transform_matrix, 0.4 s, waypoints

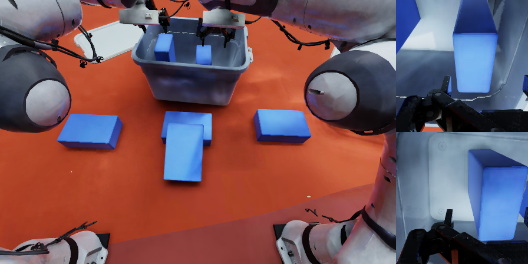R 726 -110 289, 13 3 -99, 5 100 4, 88. L 807 137 305, 36 -10 -93, 13 99 -6, 87. Camera 59 -7 710, 50 -4 -86, -4 -100 2
right matrix: -0.991 0.049 0.126 0.726 0.054 0.998 0.035 -0.110 -0.124 0.041 -0.991 0.289; gripper: 0.088
left matrix: -0.924 0.129 0.360 0.807 0.100 0.990 -0.100 0.137 -0.370 -0.057 -0.927 0.305; gripper: 0.087

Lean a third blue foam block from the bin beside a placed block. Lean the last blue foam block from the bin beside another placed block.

right matrix: -0.984 0.056 0.168 0.739 0.055 0.998 -0.008 -0.072 -0.168 0.001 -0.986 0.275
left matrix: -0.905 0.109 0.410 0.832 0.099 0.994 -0.045 0.119 -0.413 0.000 -0.911 0.275; gripper: 0.088
